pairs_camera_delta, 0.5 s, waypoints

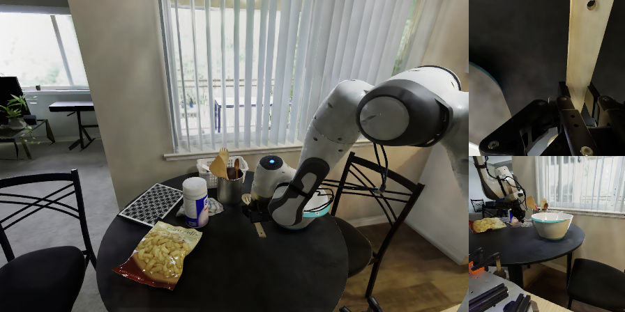R 88 255 933, -7 69 72, -99 5 -14, 21. Camera 736, 2 -91 -42

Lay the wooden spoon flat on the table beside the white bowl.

position x=-7 y=+54 z=+40 rotation rx=+0.8 ry=+0.2 rz=-0.4 grip=-14
